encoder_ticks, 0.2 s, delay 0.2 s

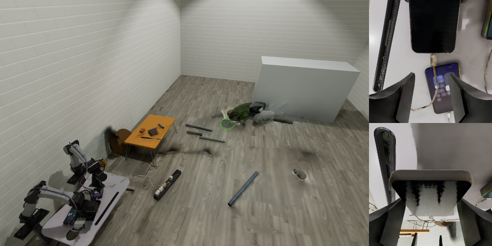R joints 16 124 97 -65 -10 90, 371 -54 313, -8 15 -99, -96 -28 4, 76. L joints -18 108 84 -52 27 49, 347 59 357, 6 -50 -86, -95 -30 11, 50. Camera 1237 -589 1611, -23 79 -56, 96 28 0
2234,3461,3155,1306,1936,3076,76,1844,3277,3001,1454,2360,2610,50

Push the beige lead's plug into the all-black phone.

2226,3416,3067,1385,1935,3198,60,1949,3203,3014,1364,2363,2623,80
